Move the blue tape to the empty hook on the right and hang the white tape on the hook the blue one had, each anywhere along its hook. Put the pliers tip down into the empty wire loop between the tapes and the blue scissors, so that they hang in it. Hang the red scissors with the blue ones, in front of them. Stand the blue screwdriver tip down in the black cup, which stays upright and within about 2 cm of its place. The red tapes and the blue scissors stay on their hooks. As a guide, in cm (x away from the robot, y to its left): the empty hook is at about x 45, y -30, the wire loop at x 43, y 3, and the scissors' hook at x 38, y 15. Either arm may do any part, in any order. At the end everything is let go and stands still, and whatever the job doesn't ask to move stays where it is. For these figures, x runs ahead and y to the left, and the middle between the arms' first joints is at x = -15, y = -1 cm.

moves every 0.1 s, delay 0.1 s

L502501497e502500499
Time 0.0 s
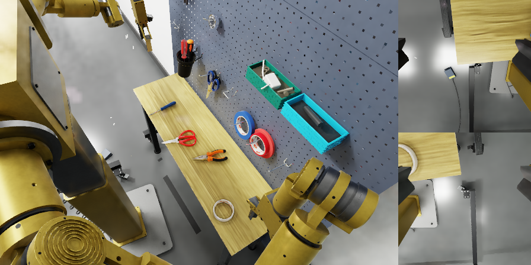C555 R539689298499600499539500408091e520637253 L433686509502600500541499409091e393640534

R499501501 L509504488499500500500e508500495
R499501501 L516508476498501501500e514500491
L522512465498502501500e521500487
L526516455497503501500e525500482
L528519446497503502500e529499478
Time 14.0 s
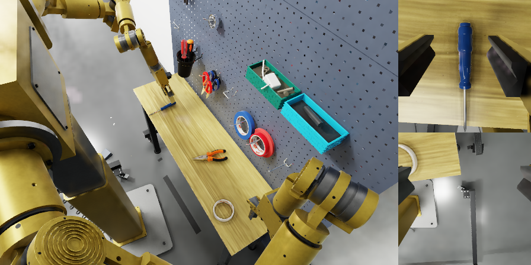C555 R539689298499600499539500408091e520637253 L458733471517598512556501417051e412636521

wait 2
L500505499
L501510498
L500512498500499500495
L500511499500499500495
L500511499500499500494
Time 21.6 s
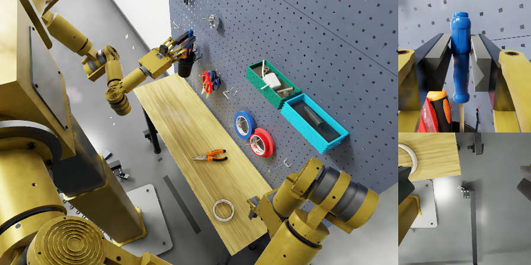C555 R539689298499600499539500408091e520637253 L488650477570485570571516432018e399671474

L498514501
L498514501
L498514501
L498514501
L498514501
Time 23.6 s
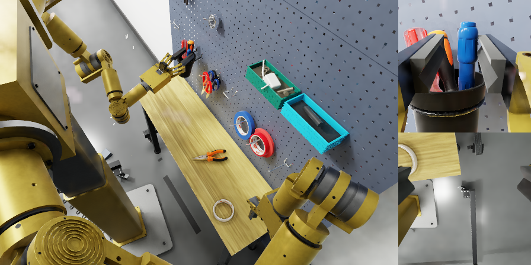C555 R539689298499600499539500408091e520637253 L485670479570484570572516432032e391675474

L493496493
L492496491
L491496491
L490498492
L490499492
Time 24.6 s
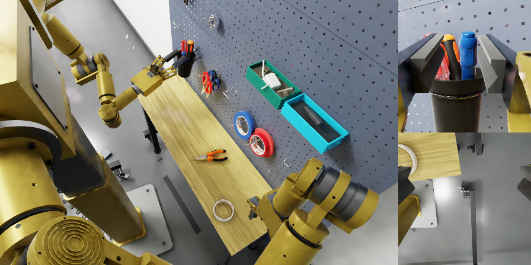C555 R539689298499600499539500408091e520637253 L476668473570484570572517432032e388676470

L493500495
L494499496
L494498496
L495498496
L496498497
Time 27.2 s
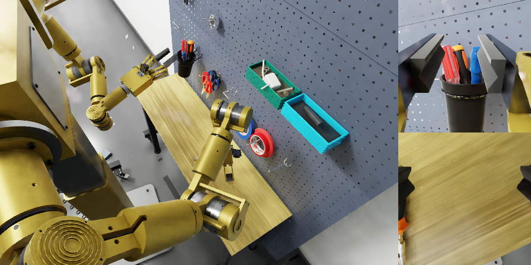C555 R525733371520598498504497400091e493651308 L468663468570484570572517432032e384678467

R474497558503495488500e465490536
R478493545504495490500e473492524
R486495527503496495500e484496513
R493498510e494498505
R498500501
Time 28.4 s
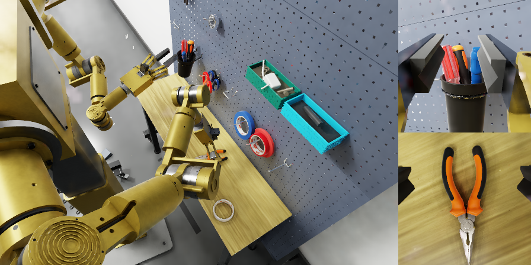C555 R516734394537593505512501401091e478648323 L468663468570484570572517432032e384678467

R501514499499498502491
R502513500500498501491
R503513500500498501500
R502513499
R503512500
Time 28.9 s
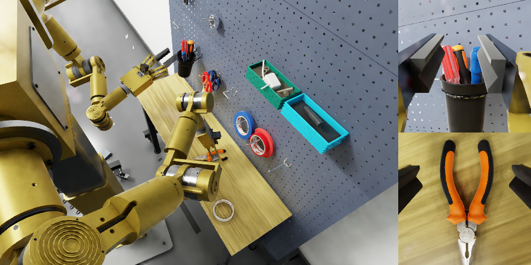C555 R517741395534594506516501401080e478648322 L468663468570484570572517432032e384678467

R503511500e502494503
R503511500e502494504
R505505500499500500460
R501501500500500500460
R500499501500500500460
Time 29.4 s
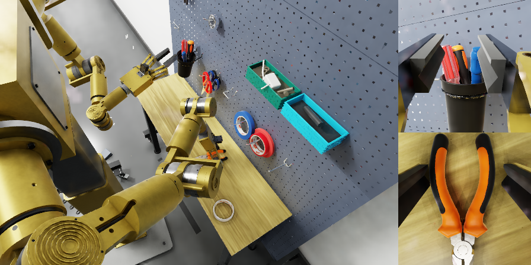C555 R518746395533594506516500401063e479646323 L468663468570484570572517432032e384678467

R499500500500500500460
R499499501500500500460
R500500500500500500460
R500494500501500499490
R500489500
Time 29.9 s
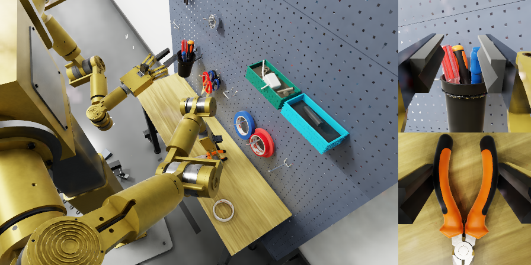C555 R518745395534594506516500401057e479647323 L468663468570484570572517432032e384678467

R501487501502498494490
R501486501504497490490
R499488500504497490490
R500488499504497489490
R499487500504497489490
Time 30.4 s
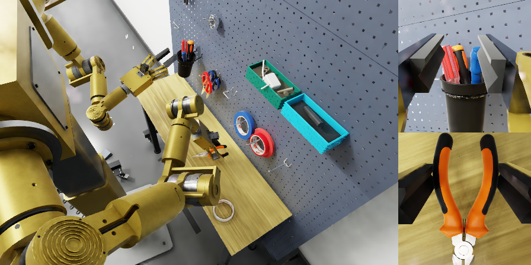C555 R518738396546588513519504402057e479653317 L468663468570484570572517432032e384678467

R499488499504496490490
R499488500504496490490
R500488499504497489490
R499487500504497489490
R498487500504497490490
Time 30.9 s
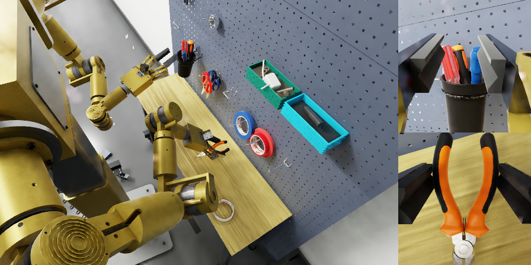C555 R519730396562575522526507404057e478659310 L468663468570484570572517432032e384678467

R498487500504497490490
R499487500504497489490
R499487500504497489490
R498488500504496490490e500504493
R498488500504496490490e500504494
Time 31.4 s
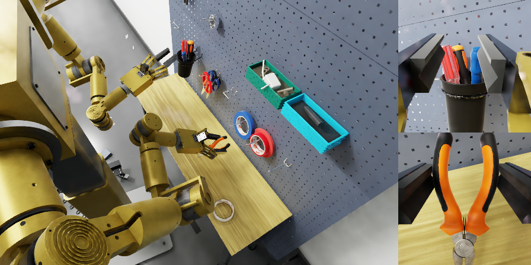C555 R520722396575558532533509406058e476663305 L468663468570484570572517432032e384678467

R500486500503497489490
R498489500503498491490
R498491500503498493490
R499496500501499496490
hold
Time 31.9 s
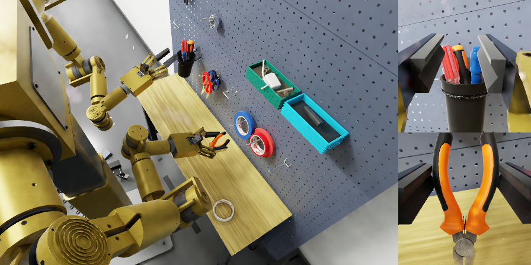C555 R520716396582543538538509408058e476665303 L468663468570484570572517432032e384678467

hold
hold
hold
R499492507501498499490e500500500
R497471526503494497490e497500503
R496444545505491492490e492499508
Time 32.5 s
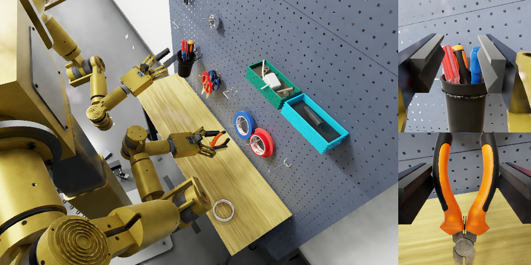C555 R519713398581541541541509409058e475665303 L468663468570484570572517432032e384678467

R497419553506490488490e488498512
R500403551507491485490e487497513
R505397540507494484490e486497513
R507403525506497484490e487497512
R508421513505499487490e491497509
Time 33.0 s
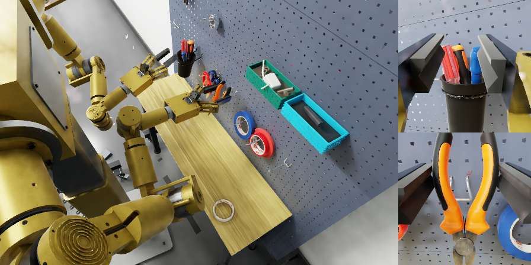C555 R519671422581517556556504418058e470664308 L468663468570484570572517432032e384678467

R506453505502500492490e494498505
R502483501501500497490e497500502
R500497500
hold
hold
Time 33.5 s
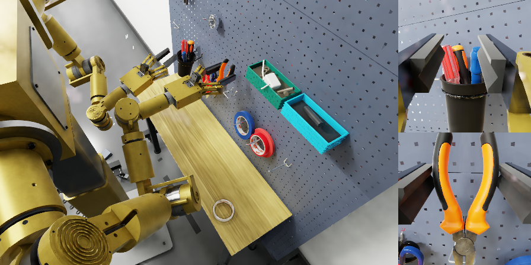C555 R522648425582503558558500418058e467664310 L468663468570484570572517432032e384678467

hold
R504500504502499496490
R507500507505497493490
R510502507505497491490
R511502508504497490490
R510504509504496490490
R510504508505496490490
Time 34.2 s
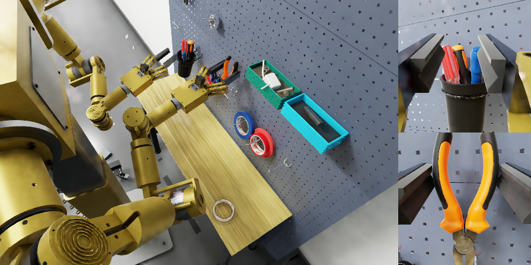C555 R526648429578486561562500422058e471665307 L468663468570484570572517432032e384678467

R508509505503498492490
R505512504501499495490
R502513502
R500513501
R499514500
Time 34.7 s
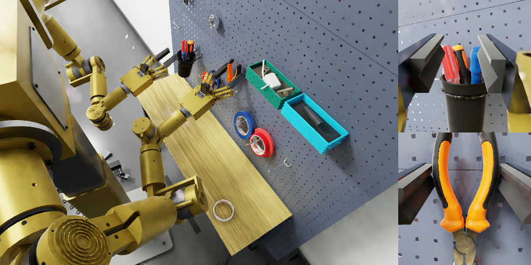C555 R529653431574476563565498424058e472664307 L468663468570484570572517432032e384678467

R499514500
R499514500
R499514500
R499514500
R499514500
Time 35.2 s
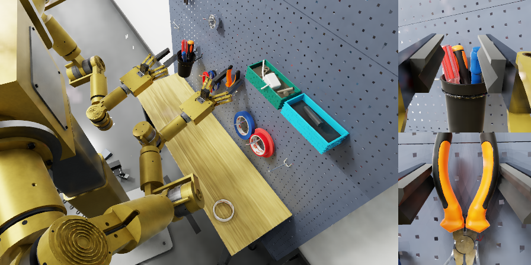C555 R529660431574476563565498424058e470664308 L468663468570484570572517432032e384678467

R499513500
R499511500
R499510500
R499509501
R500505501500500500519
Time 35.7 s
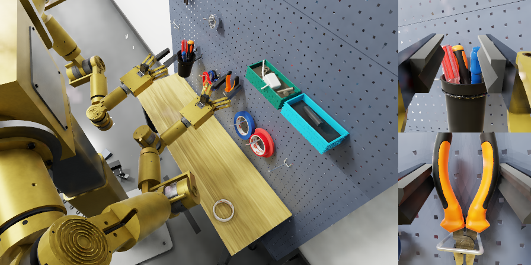C555 R529666431574476563565498424058e467664310 L468663468570484570572517432032e384678467

R500501500500500500519
R499500500500500500517
R500500500500500500505
hold
hold
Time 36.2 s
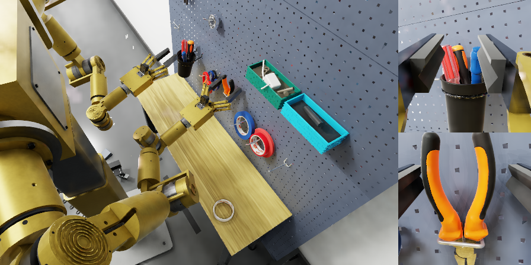C555 R529667431574476563565498424075e466664311 L468663468570484570572517432032e384678467

hold
R495500496
R491500493
R490502491
R490502491499500499500
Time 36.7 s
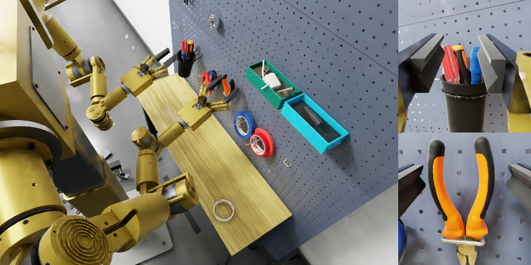C555 R526666430573475563565498424075e466665309 L468663468570484570572517432032e384678467

R489502492495501497500
R489501493491502496500
R490501493488502495500
R489501493486502494500
R494501495493502497500
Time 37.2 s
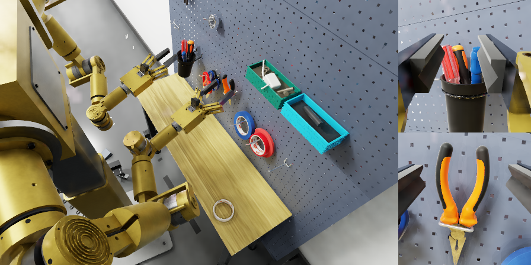C555 R520666426574479564561479423075e467669303 L468663468570484570572517432032e384678467

R495501496494502497500
R491501496488502495500
R493500496491501497500
R494501495493501497500
R493500495491502495500
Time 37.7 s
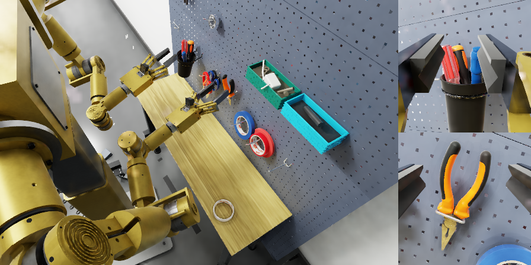C555 R517667423575485565556462426075e467670300 L468663468570484570572517432032e384678467

R493500496491502496500
R495500498495501498500
R494496497492501496491
R492493496486503494491
R492491496486503494484
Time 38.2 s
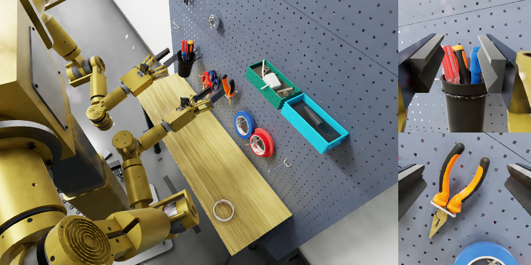C555 R514666421576490564549444433070e466671299 L468663468570484570572517432032e384678467

R492490496487502494490
R494492497490502495490
R495494498494501497500
R497497499497500499500
hold
